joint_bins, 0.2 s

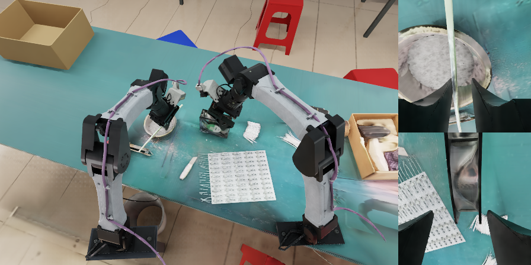R joints 30 123 117 -66 -17 -33, 383 -54 133, 10 40 -91, 92 -40 -7, 75. L joints -15 124 100 -53 9 23, 420 185 47, 17 -20 -96, -64 -77 5, 25. Camera -48 47 815, 49 0 -87, -3 -100 -2

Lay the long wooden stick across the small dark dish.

112 93 73 164 126 158 219 117 91 72 164 126 111 93
